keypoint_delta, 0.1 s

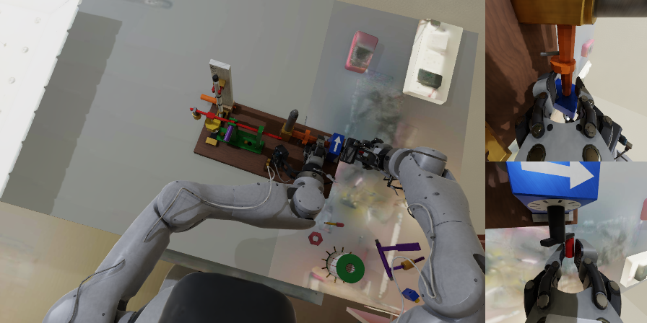R 358 973 248, -31 85 42, 33 -33 89, 17. L 229 955 266, 29 48 83, 16 -88 46, 32. Camera 1031, 0 98 21, 100 0 0

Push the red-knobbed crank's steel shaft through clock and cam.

R501500500495504488504495511 L500500500501496501500504497
